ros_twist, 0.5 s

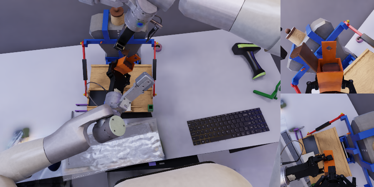R 506 17 344, 20 39 -90, 87 -49 -2, 0. L 496 19 230, 92 -29 -27, -39 -61 -69, 46. Camera 124 29 848, 38 -9 -92, -22 -98 0

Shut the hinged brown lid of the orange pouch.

right_twist: {linear: {x: -0.002, y: -0.001, z: -0.004}, angular: {x: -0.01, y: 0.00, z: 0.01}}
right_gripper: {position: 0.000}
left_twist: {linear: {x: 0.000, y: 0.000, z: 0.000}, angular: {x: 0.00, y: 0.00, z: 0.00}}
left_gripper: {position: 0.000}
